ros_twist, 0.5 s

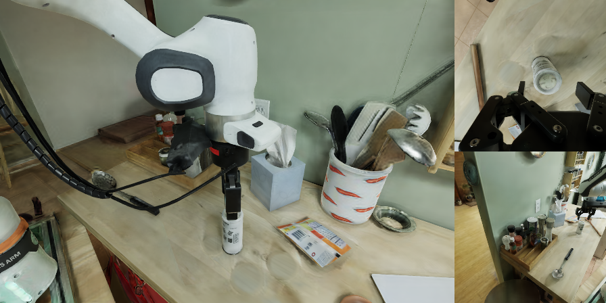R 409 -279 140, -1 1 -100, 59 80 0, 77. Camera 178 -556 478, 55 67 -50, 77 -64 -2

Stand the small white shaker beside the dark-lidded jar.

twist: {linear: {x: 0.001, y: 0.000, z: -0.035}, angular: {x: 0.00, y: 0.00, z: 0.00}}
gripper: {position: 0.078}
